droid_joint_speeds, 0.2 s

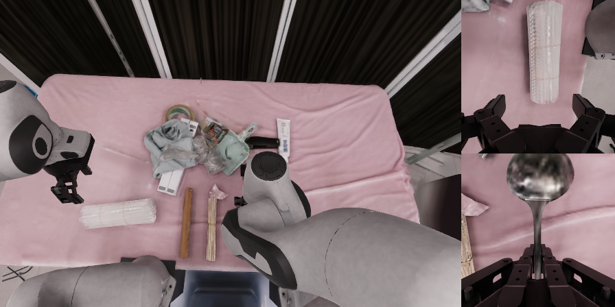R joints 22 -13 19 -172 16 155 -24, 231 -70 70, -7 -1 -100, 8 -100 1, 7. L joints 10 -26 21 -159 16 117 53, 240 412 175, -29 -5 -96, -94 -16 29, 85. Camera 89 4 855, 38 1 -93, 6 -100 1

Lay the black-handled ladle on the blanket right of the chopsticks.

[0.00, 0.17, 0.00, 0.01, -0.02, 0.16, 0.04, 1.00, 0.00, 0.00, 0.00, 0.00, 0.00, 0.00, 0.00, 0.00]
